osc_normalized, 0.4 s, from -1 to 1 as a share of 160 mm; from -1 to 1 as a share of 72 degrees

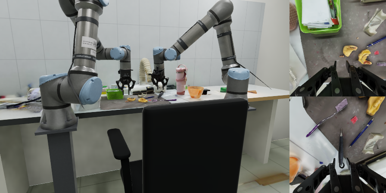R 444 -181 74, 28 -20 -94, 57 82 0, 42. L 360 115 67, 0 0 -100, -7 -100 0, 37. Camera -856 351 316, 93 -29 -22, -29 -96 0

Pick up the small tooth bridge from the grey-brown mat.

[0.001, -0.007, -0.006, 0.001, 0.003, -0.002, 0.05, -0.001, 0.002, -0.004, 0.000, 0.000, 0.000, 0.15]
